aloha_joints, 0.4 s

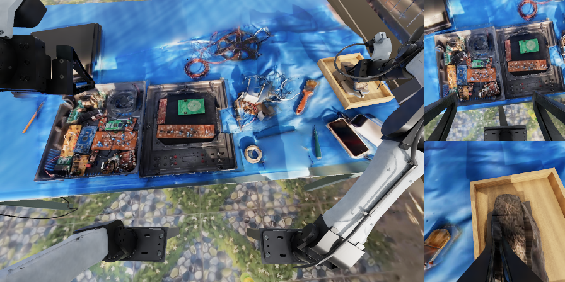R joints -33 144 124 -34 -26 -28, 557 -500 59, 67 8 -74, 7 -100 -5, 9. L joints 12 76 98 -85 6 12, 272 269 311, 47 -1 -88, -3 -100 -1, 98. Camera 56 0 541, 42 1 -91, 1 -100 -1
[0.213, 1.331, 1.718, -1.477, 0.109, 0.216, 1.00, -0.571, 2.518, 2.160, -0.601, -0.446, -0.481, 0.09]

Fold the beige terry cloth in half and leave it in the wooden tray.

[0.213, 1.331, 1.718, -1.477, 0.109, 0.216, 1.00, -0.574, 2.523, 2.160, -0.619, -0.510, -0.419, 0.00]
